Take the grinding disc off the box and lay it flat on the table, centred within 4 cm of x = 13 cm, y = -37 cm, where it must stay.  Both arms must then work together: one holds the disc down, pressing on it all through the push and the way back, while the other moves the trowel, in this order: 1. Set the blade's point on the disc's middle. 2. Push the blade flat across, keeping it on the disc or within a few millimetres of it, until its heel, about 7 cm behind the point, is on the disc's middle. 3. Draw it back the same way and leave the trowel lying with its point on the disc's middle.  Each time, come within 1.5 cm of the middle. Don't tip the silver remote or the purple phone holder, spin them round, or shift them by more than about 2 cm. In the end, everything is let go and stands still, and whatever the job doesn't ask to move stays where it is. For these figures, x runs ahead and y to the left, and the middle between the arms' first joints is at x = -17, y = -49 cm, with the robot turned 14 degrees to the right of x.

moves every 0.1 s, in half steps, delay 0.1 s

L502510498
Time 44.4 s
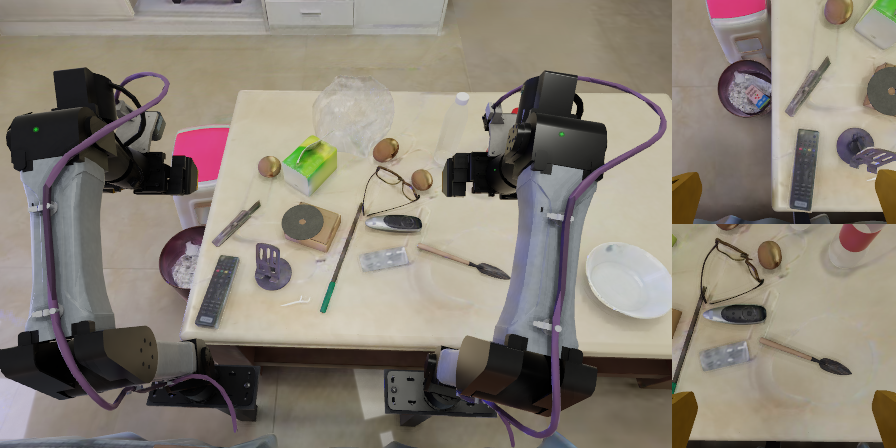C559 R564635347500587549600502497093 L427636352501588547600500498093

L505520497
L510546492498504502494
L516558488503504503494
L521562485505506505491
L520560489509504504494
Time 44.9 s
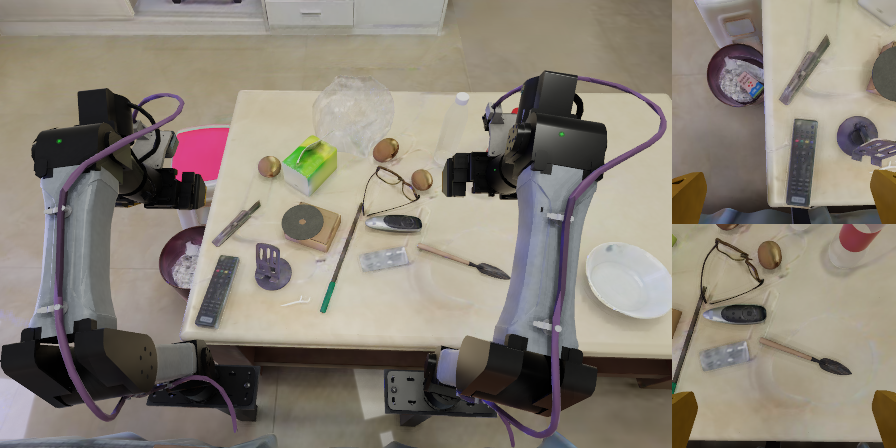C559 R564635347500587549600502497093 L430647349503592540600499495086

L516552497511504504500
L514556499511502504493
L515558501511502506494
L516556500511502506500
L516556500511502504494
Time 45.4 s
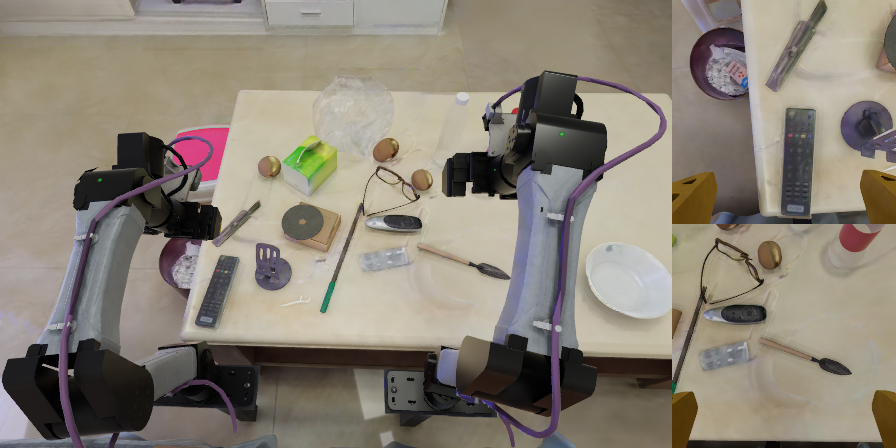C559 R564635347500587549600502497093 L434664345504593537599500490076

L515558503509502504494
L513556503509502504500
L513560505505502503500
L512562508501500504500
L508548508
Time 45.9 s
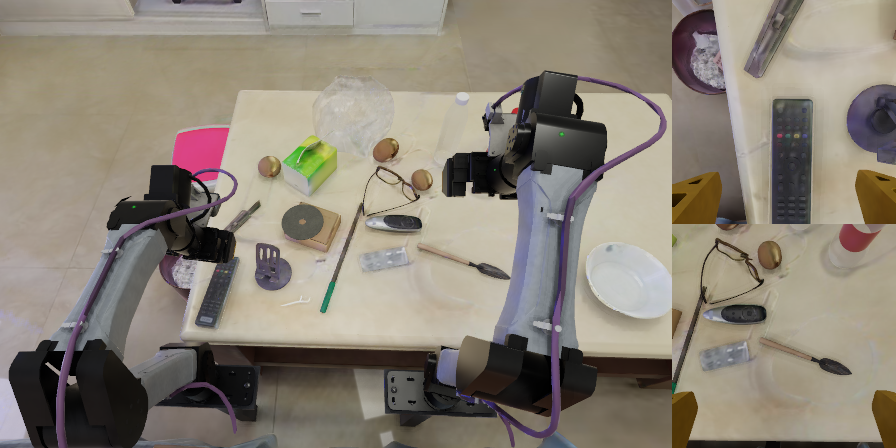C559 R564635347500587549600502497093 L438682342503594534599502486071

L505548513493498504495
L501548514486498503495
L501548514484498501500
L500534508488498503500
L499526506490498502500
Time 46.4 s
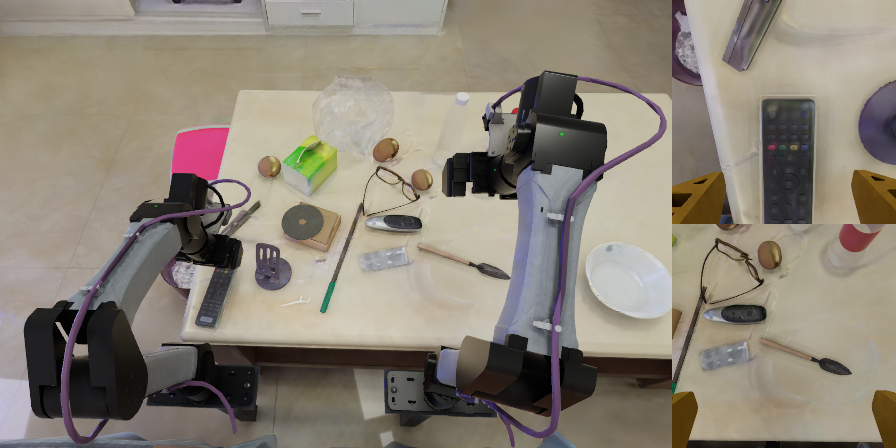C559 R564635347500587549600502497093 L439691343502597525599501485066

L501524504488498503500
L499524504488498501500
L499520506490498502500
L500512508492498502500
L500504508
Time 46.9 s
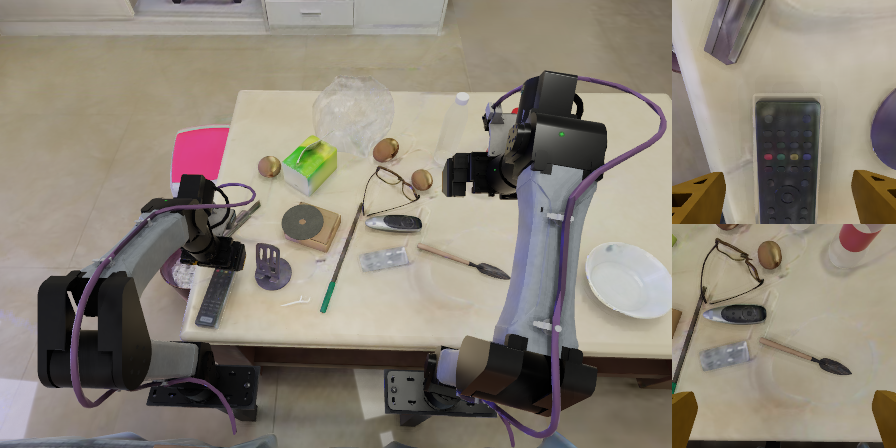C559 R564635347500587549600502497093 L439697343502599516599500485066

L500504510494498501500
L501502512496498501500
L501502512
L500496510
L500492510
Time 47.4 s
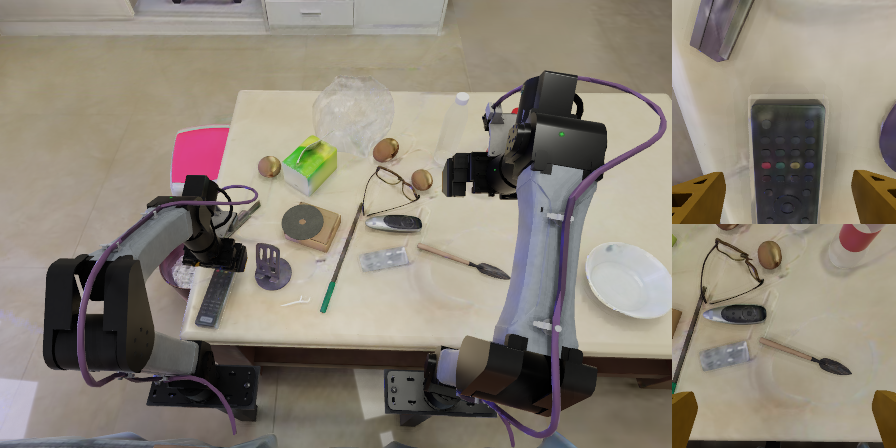C559 R564635347500587549600502497093 L439700343502599512599500485066

L500492510
L500492508
L500492508
L500492508
L500492508
L500492508
L500492508
L499492506
L498494502
hold
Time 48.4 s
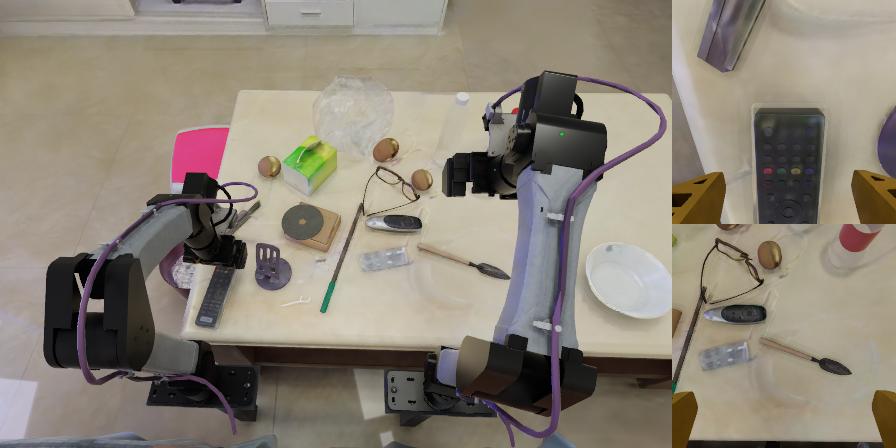C559 R564635347500587549600502497093 L439699345502599514599500486066

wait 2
L501516504488500503500
L505532511480500502500
L504542509476500501500
L502544498478500501500
L500532492484500500500
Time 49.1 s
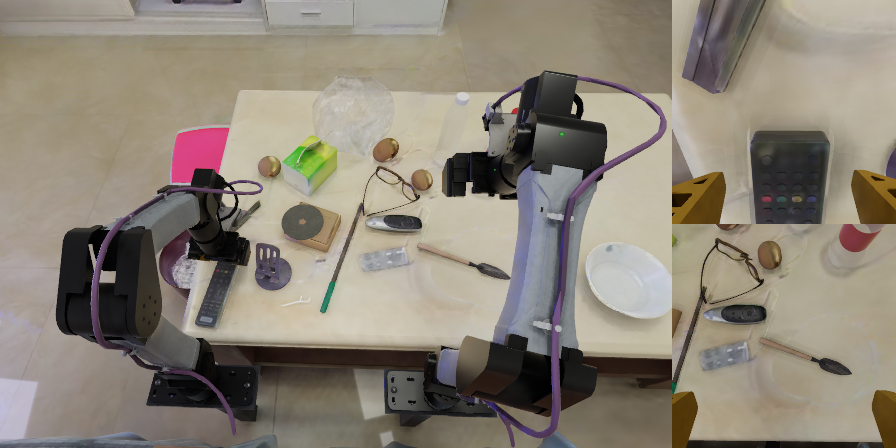C559 R564635347500587549600502497093 L439705347501600503599500486066

L501524494486500501500
L502512498492500500495
L502506498496500501495
L501502494496500501494
L500500492498500500494
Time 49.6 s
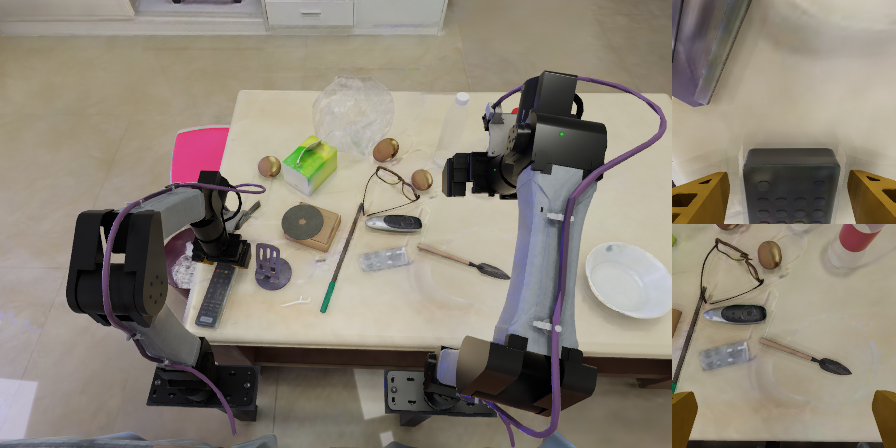C559 R564635347500587549600502497093 L439707347501600499599499486061

L500500492498500500494
L500502492496500501494
L500500492498500500494
L500500492498500500494
L500502492498500498494
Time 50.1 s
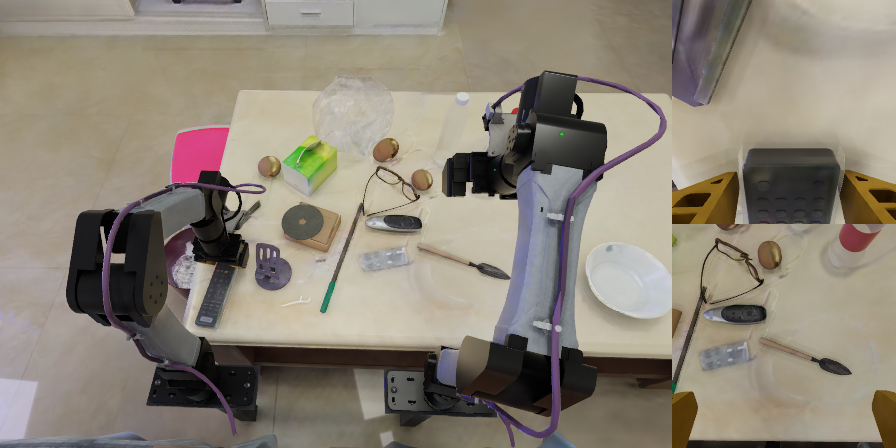C559 R564635347500587549600502497093 L439707347501600499599499486049

L500502492498500498494
L500500492498500498494
L500500492498500500495
L500502492498502500495
L494502491496496499507
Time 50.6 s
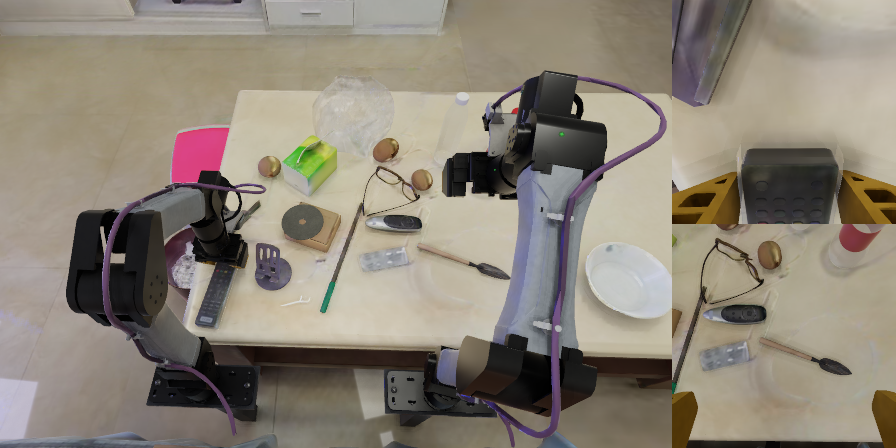C559 R564635347500587549600502497093 L439707347501600499599499486047

L486500491498490498500
L481500490498486498500
L477500491498484498500
L477500489496484499500
L483502487496486499500
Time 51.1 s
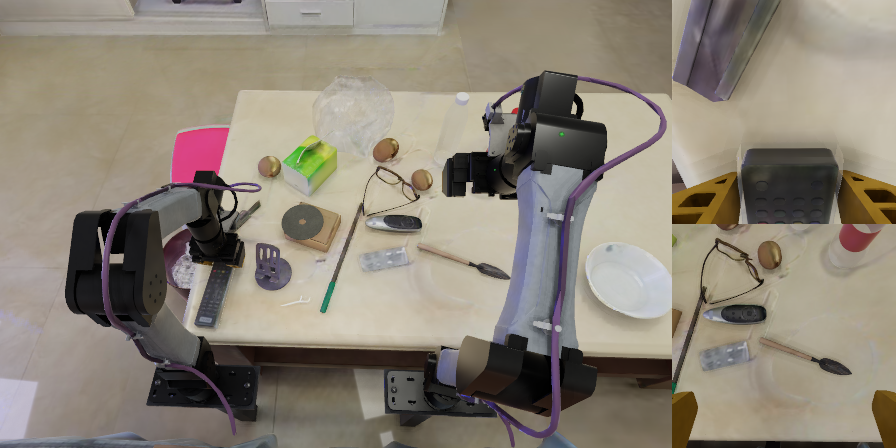C559 R564635347500587549600502497093 L437707347501600499600499492047

L485500487498486498500
L482500485496486499500
L487500487496490499500
L491500486496492499500
L495500487
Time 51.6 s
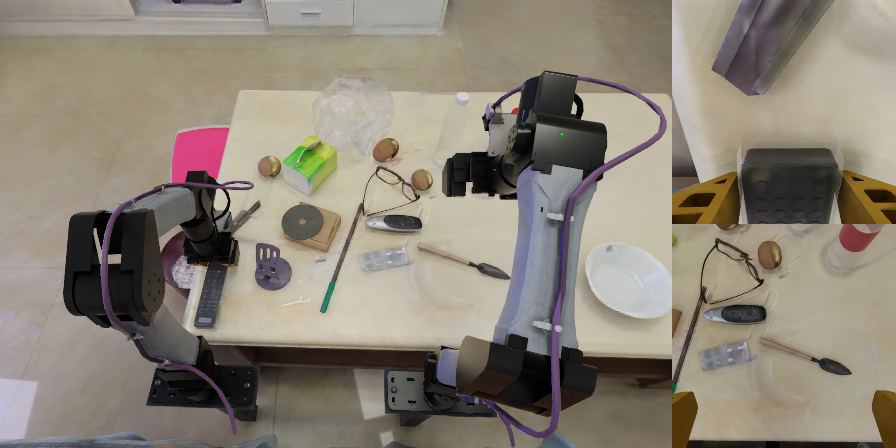C559 R564635347500587549600502497093 L435707347501600499600499498047

L497500486
L497500486
L497500486
L497500486
L497500486
L497500486
L497502486
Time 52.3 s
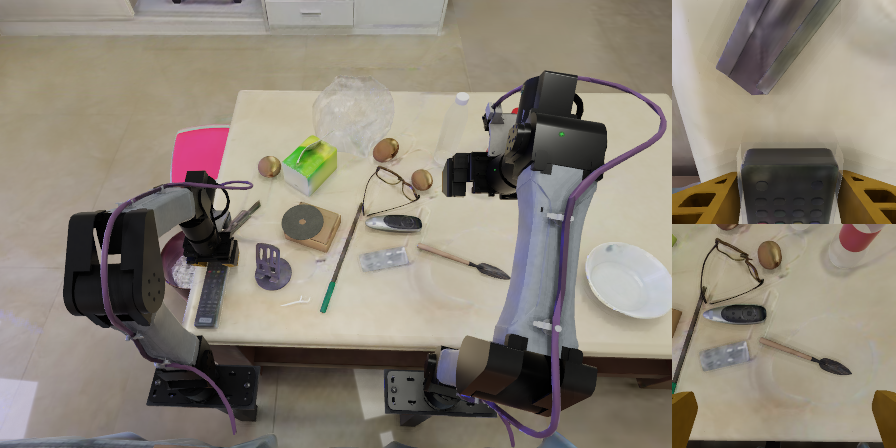C559 R564635347500587549600502497093 L434707347501600499600499500047

L499500488
L501500487
L501500487
L502502489
L502502489498502500514
L502500489498502500513
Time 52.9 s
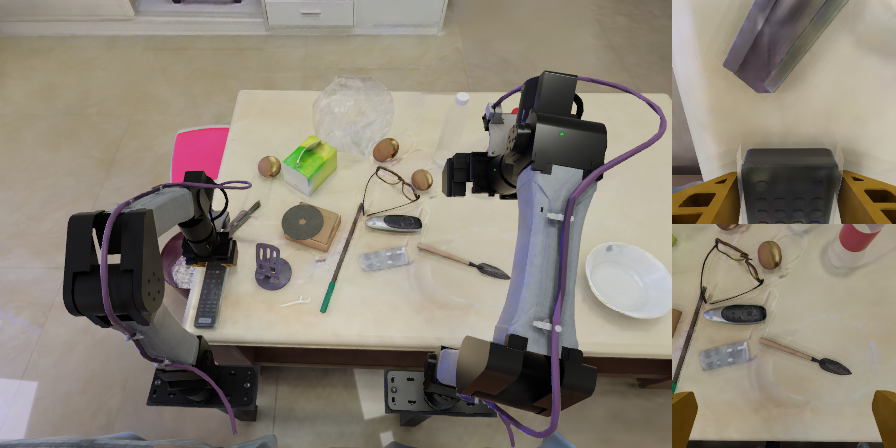C559 R564635347500587549600502497093 L434707347501600499600499501052

L502500489498502498508
L502502489
L502502489
L502502489
L502494489
L502486491
L504466499498506500506
L505444511500510500506
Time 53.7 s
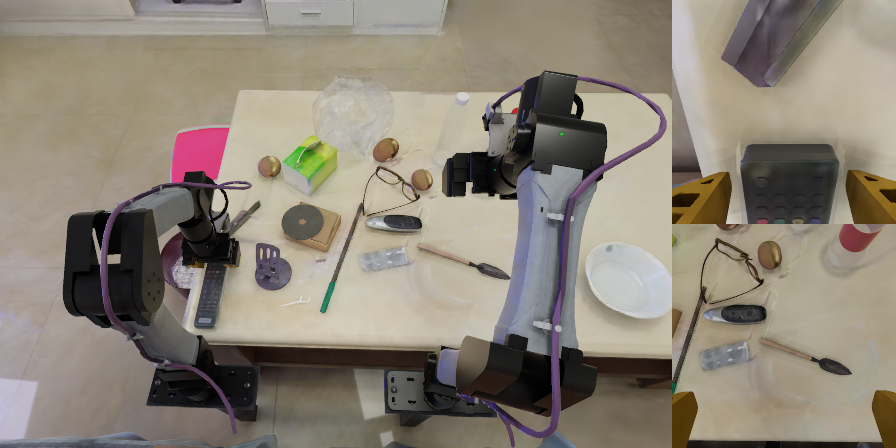C559 R564635347500587549600502497093 L434707346501600497600499501061

L510424535504522499507
L517414548506534499500
L526416552502544500506
L533424548498554500500
L542442540492558502506
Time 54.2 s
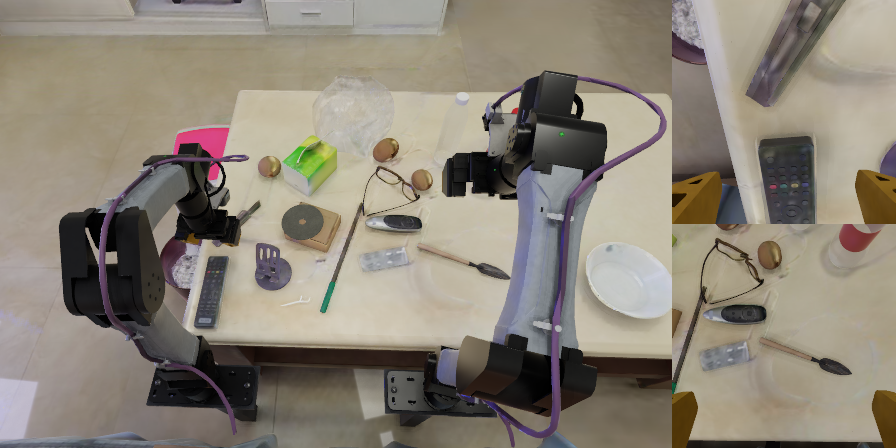C559 R564635347500587549600502497093 L436691357501600503599500486073

L546460531488560503500
L556476522488560503507
L564484521490560502505
L570490519492560502507
L572492521492560502505
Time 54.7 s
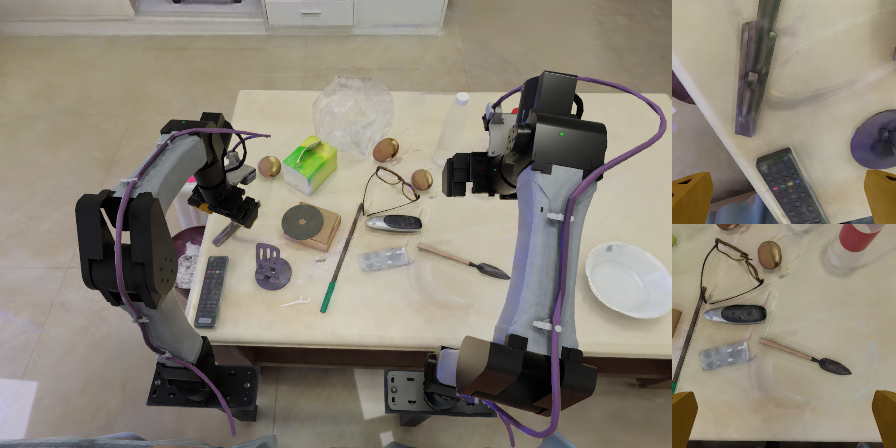C559 R564635347500587549600502497093 L447684365501600501589500454083

L573494523494560501508
L573494523494560501505
L567500516498558500505
L564504511498558502500
L558514502502558502500
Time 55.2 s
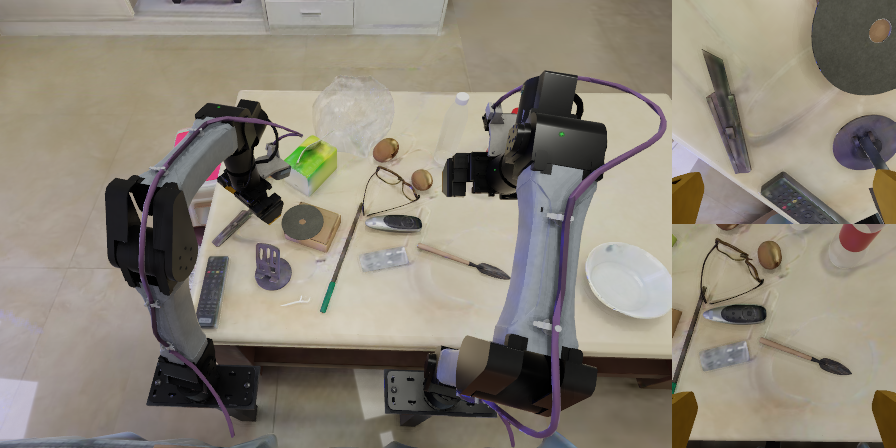C559 R564635347500587549600502497093 L460682369501600501569500427092

L556518502506558501500
L554526502508556498500
L548532504510550498500
L538528506510538498500
L531524510512530497500
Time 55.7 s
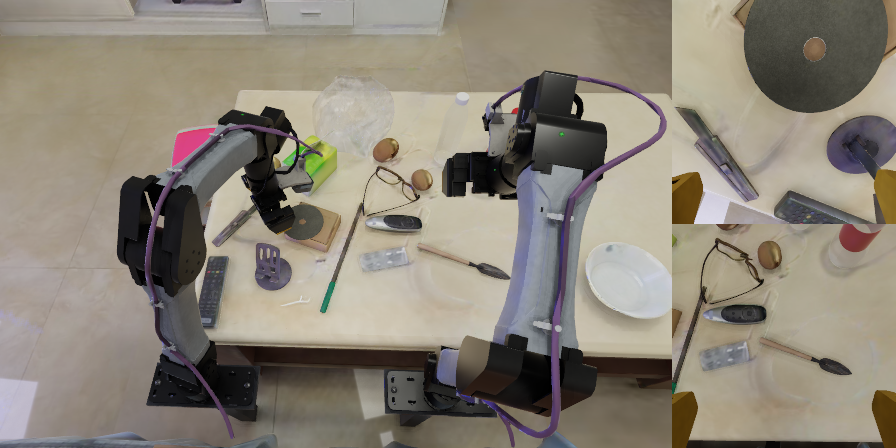C559 R564635347500587549600502497093 L468686367501600501545501411092

L525522511512522497500
L523520509510518498500
L523516509510516498500
L523512509510514498500
L518514508510512498500
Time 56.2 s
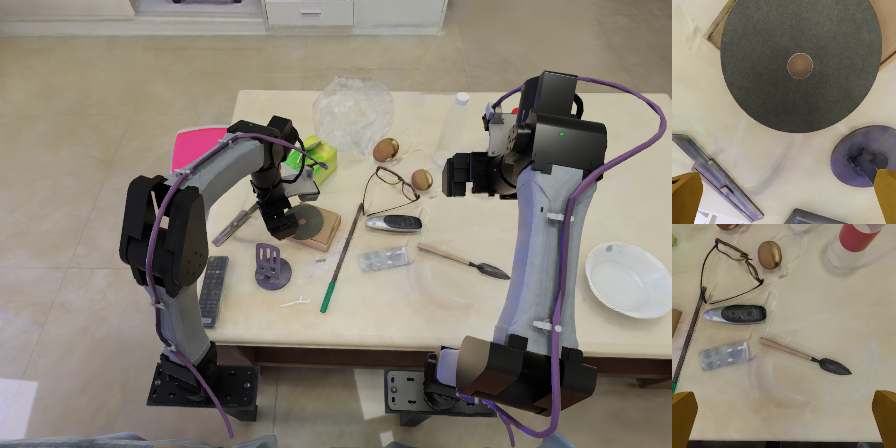C559 R564635347500587549600502497093 L470689367502600503539502408092

L518516506508512498500
L516514507508510498500
L516508509508510498500
L514504509508508498500
L512502508508508498500
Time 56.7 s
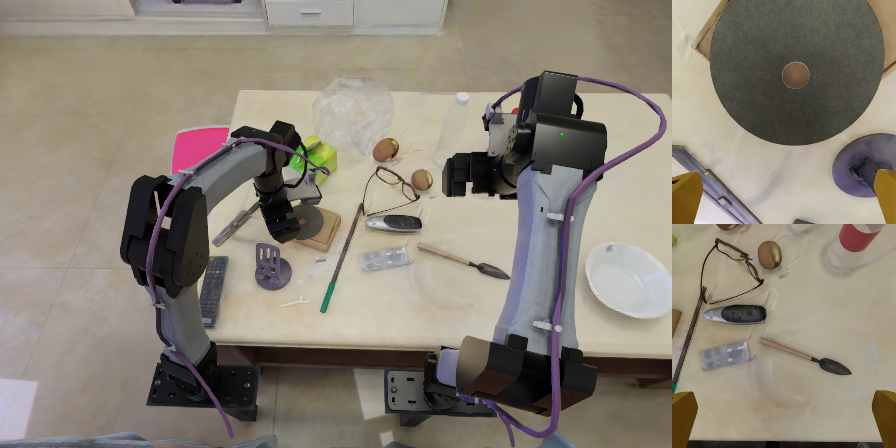C559 R564635347500587549600502497093 L471691367502600504538502408092

L512502508506508499500
L511502506506508499500
L511500506506508499500
L511500506506508499500
L511500506506508499500
L511500506506508499500
L511500506506508499500
L511500506506508499500
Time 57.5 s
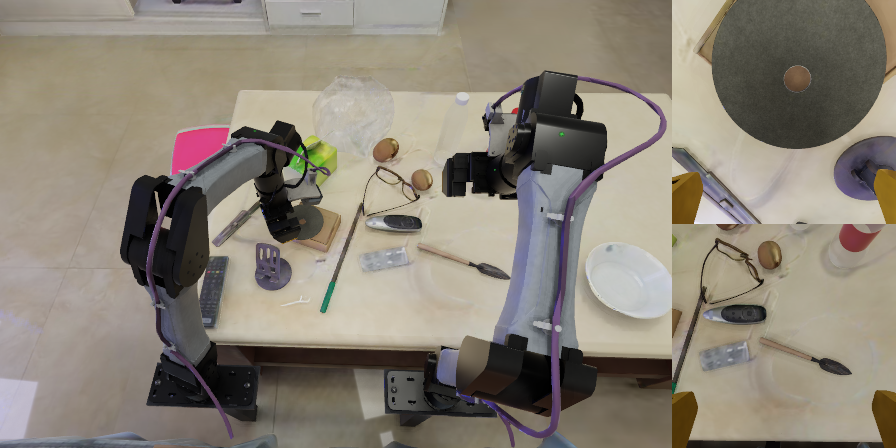C559 R564635347500587549600502497093 L471692367502600504537503407092

L507500505504506499500
L503498503
hold
hold
hold
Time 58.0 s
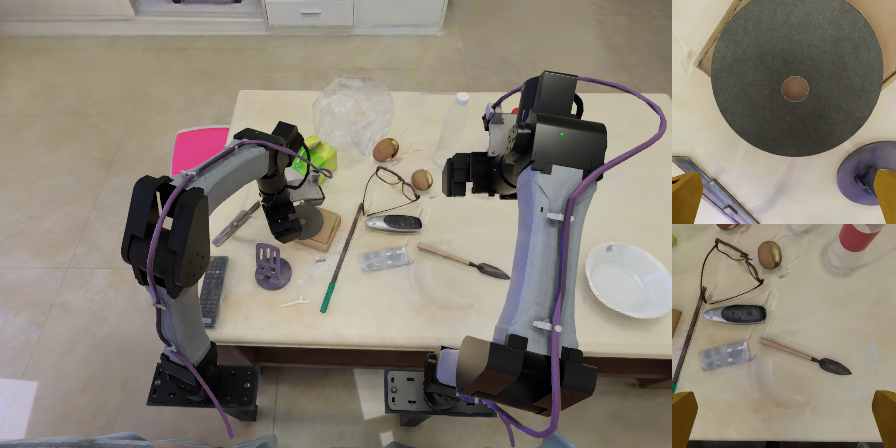C559 R564635347500587549600502497093 L472692367503600506534504406092

L502506500498500500500
L504514499496500501500
L506526499493500504500
L506536499491500504500
L506544499489498505500
L504542499489498505500
L506536501491498504500
L509532502491498504500
L511532504493498504500
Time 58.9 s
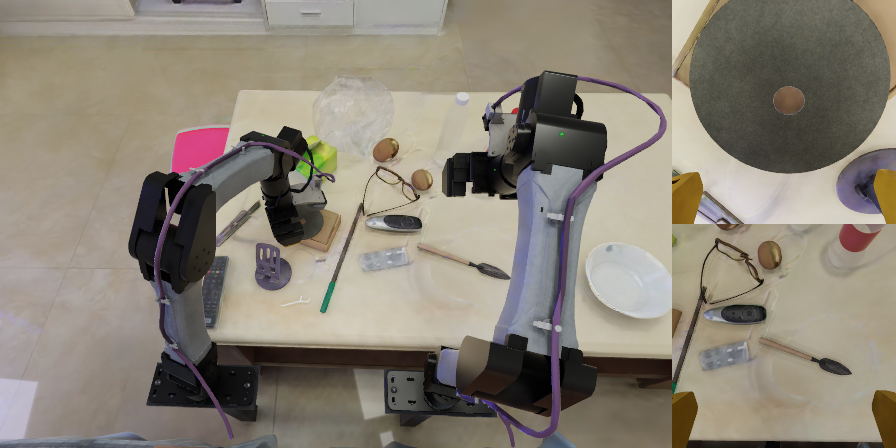C559 R564635347500587549600502497093 L473696367501600502533501406092

L510530506493496504500
L510524510495496503500
L511520512496496501500
L511516512
L508512510
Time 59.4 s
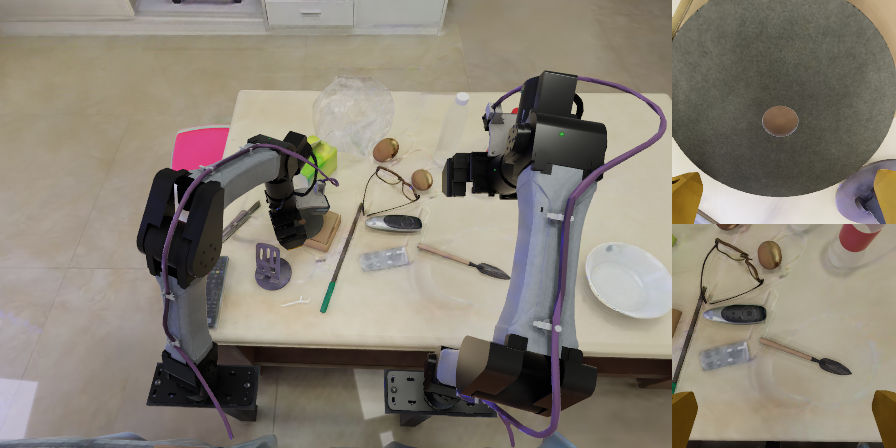C559 R564635347500587549600502497093 L474700366500600499532499405092

L506512511
L506512511498494502500
L506512509497494503500
L506512509496494501500
L506510509496494501500
L504512507496494501500
L504512507497494503500
L503512505497494503500
L503512505497494503500
L503512505496494501500
L503512505496496501500
L503512505496494501500
L503512505496494501500
L503512505497494503500
L504516509497494503500
L505520513497490503500
L507520513497492503500
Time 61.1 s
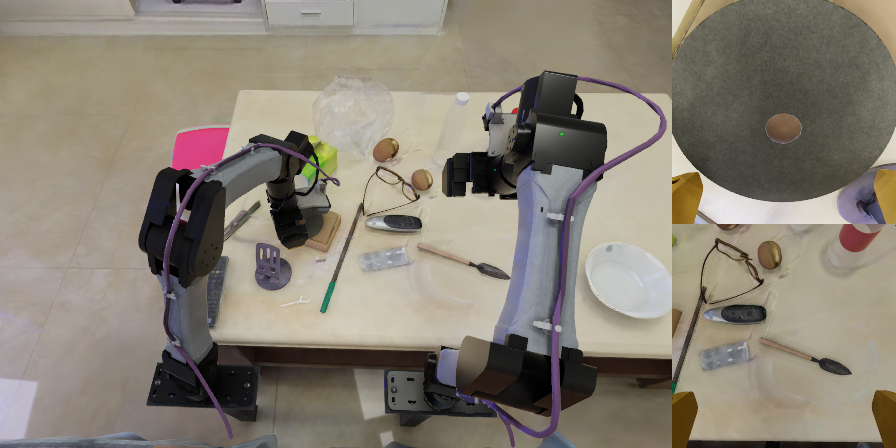C559 R564635347500587549600502497093 L475700367500600499533499405092

L507516513497492503500
L506512511496494501500
L503504505
L502502498498498500500
hold
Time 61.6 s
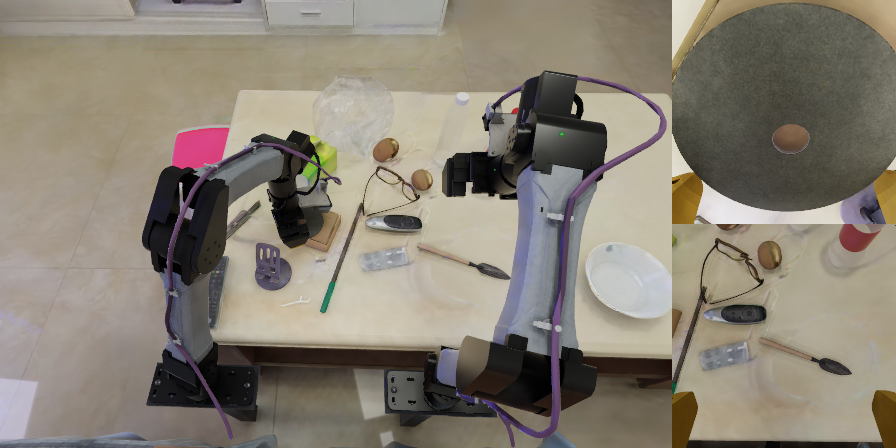C559 R564635347500587549600502497093 L475701368500600499533499406092

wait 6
L500502498498498500495
L500502498498498500495
L498502498498498500492
L498502498498498500495
L498502498498500500495
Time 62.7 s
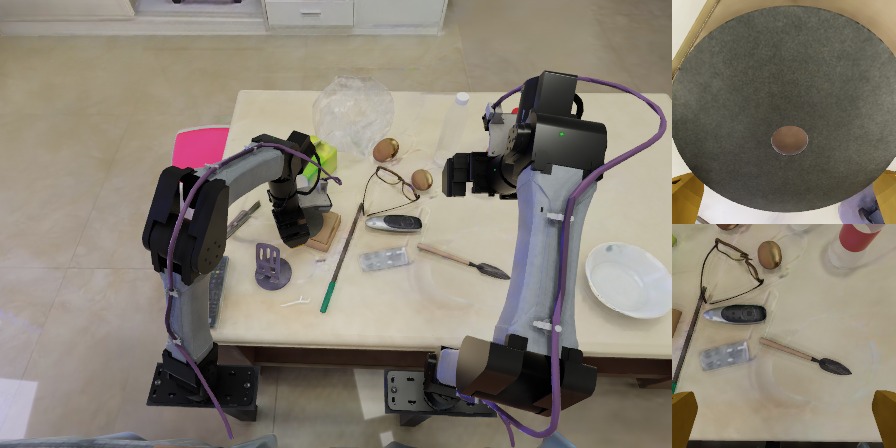C559 R564635347500587549600502497093 L475701368500600499534499406091

R500508500500494498500 L498498498498500500506
R500516500500490498500 L498496500
R502534500499476494495 L497486503502500500500
R502546502501466494495 L495476507506500499500
R502552502504454491492 L485468514506504501500
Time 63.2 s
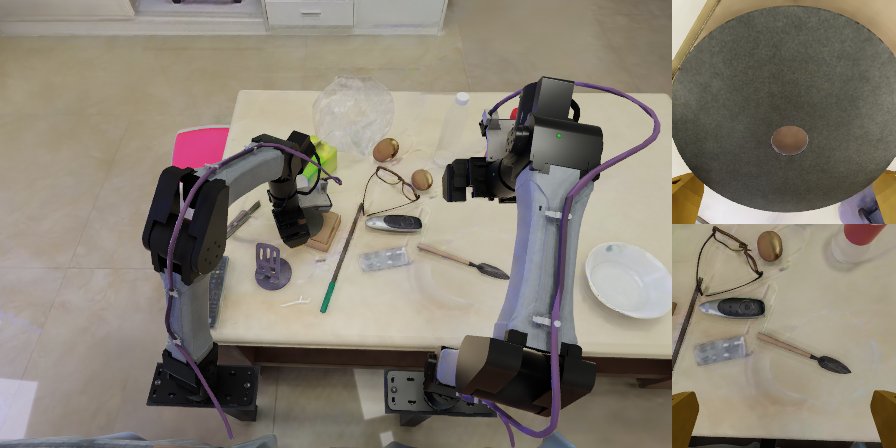C559 R565641347498590544600500503089 L475701368500600499534499406091

R499550504510448490492 L474456520506506501500
R495548507512444489492 L455450526505512505500
R494546510512440489492 L436446535504516509500
R496546511512440489492 L420458526505522513500
R496550509512440489492 L411470515505526515500
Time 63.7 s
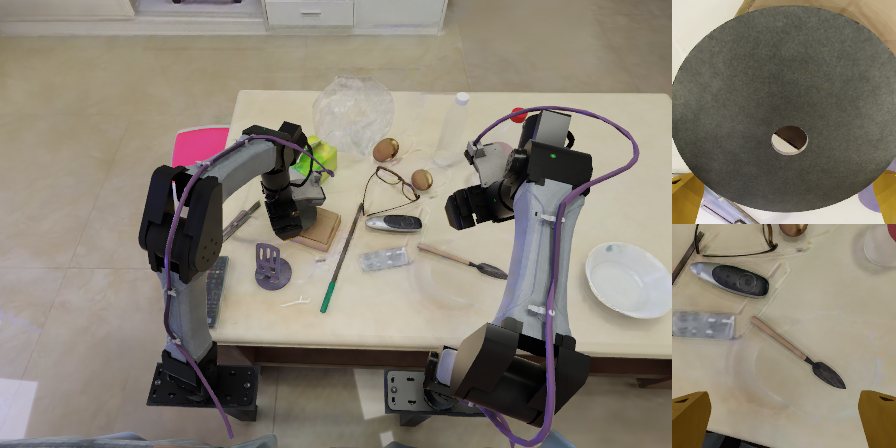C559 R567653346491590542596496529076 L470696372498600501531502405091

R496554509512440489492 L408488500510530518500
R494556510510438490492 L403494489515532519500
R496556509510438490492 L410498489520532516500
R496560509508440490492 L418498502525532513500
R497568507504440491492 L436504506521530510500
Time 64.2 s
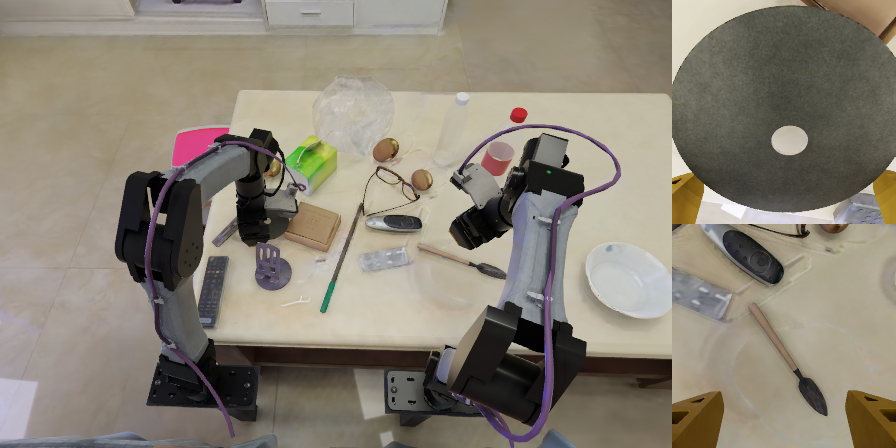C559 R567665346484590540581489558062 L453699368489599504518505402091

R495570507504440491492 L445512502515528511500
R497568507505440493492 L458516495506524511500
R497568505503442493492 L467518489502520510506
R497568507501446496492 L477508491501516506500
R495566507498452498492 L482500492503512503506
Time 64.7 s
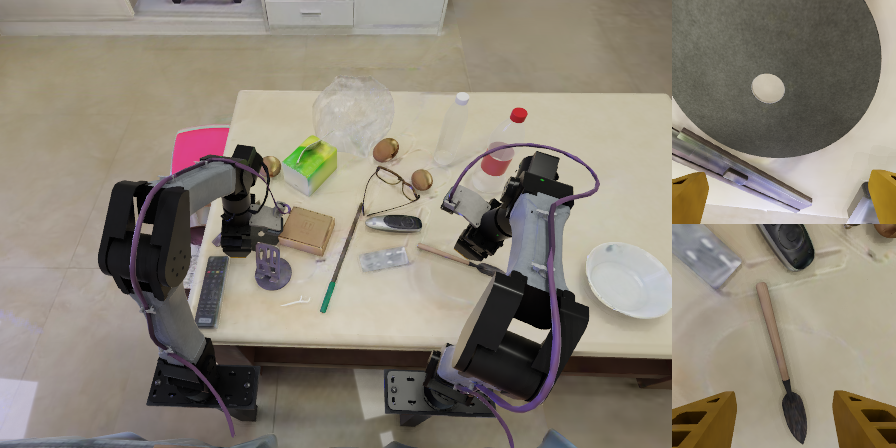C559 R569679347478592532554484583046 L445705364484599505504506400084

R500500500500500500492 L500500500500500500500
R500500500500500500494 L500500500500500500506
R497492497 L501496504
R497498497 L497496505502500500506
R497498495 L497496505
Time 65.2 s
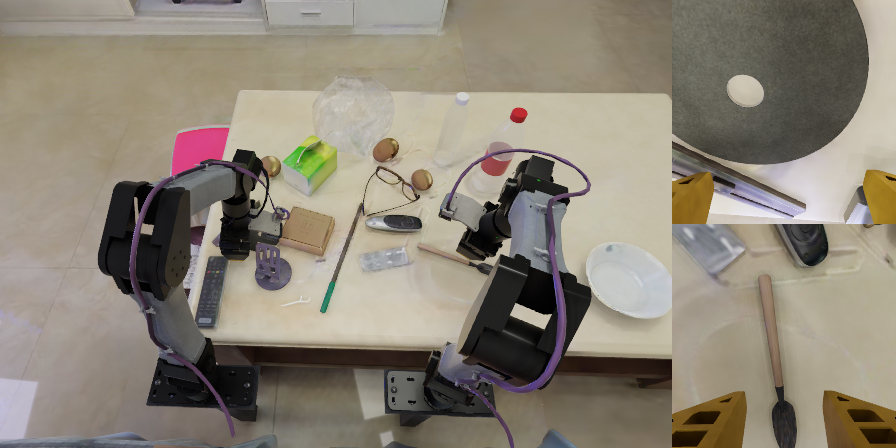C559 R569682348477592531549484586038 L445706363483599505502505400079

R497498495 L497496503502500500506
R497498495 L499496504
R497498495 L497496505502500500506
R497498495 L497496505
R497498495 L497496505502500500506
